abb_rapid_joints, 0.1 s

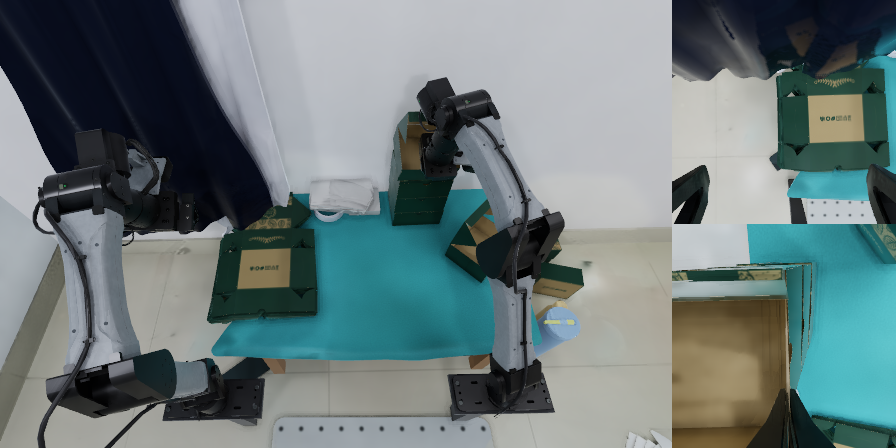R joints 18 126 143 -91 4 106, 440 -183 240, 28 1 -96, -96 -2 -28, 2. L joints 13 78 99 -85 7 12, 276 356 318, 45 -2 -89, 0 -100 2, 98. Camera -131 30 903, 55 1 -84, -2 -100 -2
T_ROB_R: MoveAbsJ [18.0,126.1,142.6,-90.8,4.5,106.2], vmax, fine, tool0;
T_ROB_R: g_MoveTo 2.0;
T_ROB_L: MoveAbsJ [13.2,78.4,99.3,-85.1,6.9,11.6], vmax, fine, tool0;
T_ROB_L: g_MoveTo 98.2;

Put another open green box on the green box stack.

T_ROB_R: MoveAbsJ [18.0,125.8,141.6,-90.4,5.4,106.2], vmax, fine, tool0;
T_ROB_R: g_MoveTo 0.2;
